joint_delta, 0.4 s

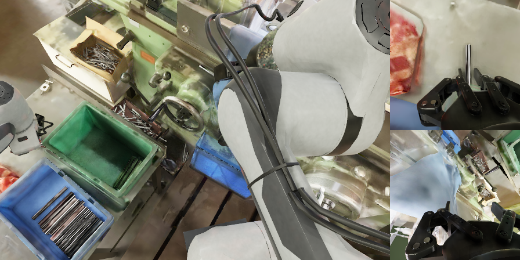R joints -4 -62 -8 -161 -2 127 -10, 350 -360 401, 48 2 -88, -1 100 2, 87. L joints -27 18 14 -146 28 164 77, 446 217 14, 10 18 -98, 87 -49 0, 30. Camera 45 -143 848, 39 -18 -90, -21 -97 11

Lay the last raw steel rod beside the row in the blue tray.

R500500500500500500500501 L498495500497502498498470
